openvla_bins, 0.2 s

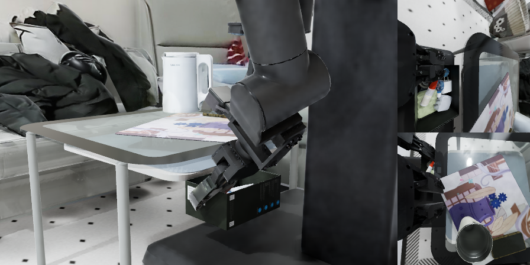R 143 -67 1012, -19 95 23, 71 -3 70, 29. L 8 134 781, -47 64 61, 72 -13 68, 2. Camera 198, 0 -98 -18

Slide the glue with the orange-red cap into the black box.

128 128 128 128 128 128 91 138 131 117 128 128 128 0
